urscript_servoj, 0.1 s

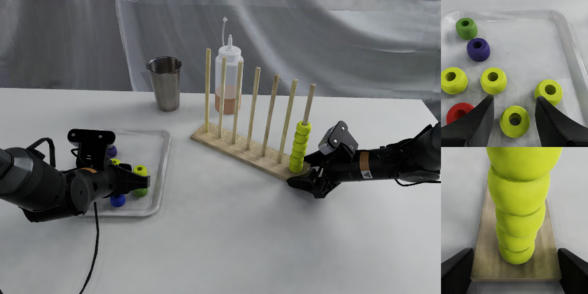R joints -15 131 -63 -89 -48 36, 432 -176 12, 39 72 -58, 87 -49 -2, 71. L joints -26 105 -32 -35 -30 15, 375 202 36, 78 -1 -62, -2 -100 -1, 37. Camera -62 -20 513, 74 3 -67, 5 -100 2
servoj([-0.2668, 2.2887, -1.0923, -1.5556, -0.8413, 0.6267]) # right
rq_move(73) # right
servoj([-0.4613, 1.8336, -0.5508, -0.6153, -0.5301, 0.2534]) # left
rq_move(160) # left

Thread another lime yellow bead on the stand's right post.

rq_move(95) # right
servoj([-0.4593, 1.8767, -0.5438, -0.5630, -0.5631, 0.1980]) # left
rq_move(156) # left
